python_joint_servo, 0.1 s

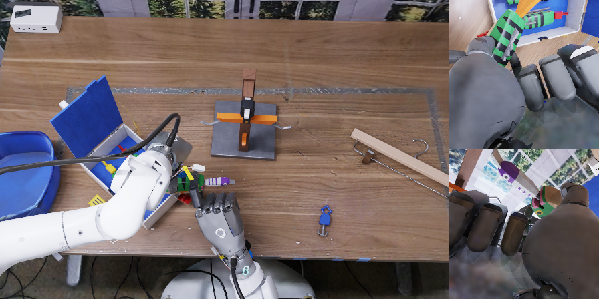R joints -63 -12 -55 -86 -103 -48 -48, 424 101 162, 97 11 -22, -23 -1 -97, 55, tips -78 -129 228, -77 -196 230, -35 -148 128, -15 -150 123, 1 -156 118. L joints -11 70 85 -148 36 50 -60, 428 164 174, -22 29 -93, 97 0 -23, 27, tips -57 152 220, -57 188 220, -27 155 120, -5 155 118, 13 161 109. Camera 53 51 1195, 40 -1 -92, -1 -100 0
right.servo_j([-1.102, -0.202, -0.967, -1.503, -1.800, -0.833, -0.837])
right.gripper.move(0.055)
right.move_thumb(-0.078, -0.129, 0.228)
right.move_index(-0.077, -0.196, 0.230)
right.move_middle(-0.035, -0.148, 0.128)
right.move_ring(-0.015, -0.150, 0.123)
right.move_little(0.001, -0.156, 0.118)
left.servo_j([-0.194, 1.224, 1.478, -2.578, 0.630, 0.870, -1.055])
left.gripper.move(0.027)
left.move_thumb(-0.057, 0.152, 0.220)
left.move_index(-0.057, 0.188, 0.220)
left.move_middle(-0.027, 0.155, 0.120)
left.move_ring(-0.005, 0.155, 0.118)
left.move_little(0.013, 0.161, 0.109)

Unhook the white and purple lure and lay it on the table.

right.servo_j([-1.110, -0.247, -0.949, -1.544, -1.776, -0.813, -0.848])
right.gripper.move(0.057)
right.move_index(-0.077, -0.195, 0.230)
left.gripper.move(0.000)
